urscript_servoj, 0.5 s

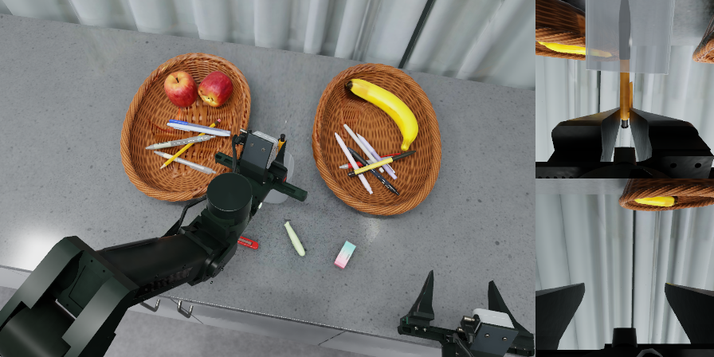R joints 0 3 1 -2 4 1, 245 -257 174, 100 -5 -6, 5 100 0, 84. L joints -28 108 45 52 -7 -3, 455 33 143, 92 -35 -16, 35 94 -6, 10. Camera 93 10 775, 42 5 -90, 14 -99 1
servoj([0.0020, 0.0482, 0.0221, -0.0270, 0.0642, 0.0098]) # right
rq_move(0) # right
servoj([-0.4886, 1.8788, 0.7932, 0.9102, -0.1248, -0.0568]) # left
rq_move(225) # left

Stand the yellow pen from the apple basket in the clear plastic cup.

servoj([-0.4879, 1.9469, 0.7761, 1.0240, -0.1424, -0.0518]) # left
rq_move(255) # left
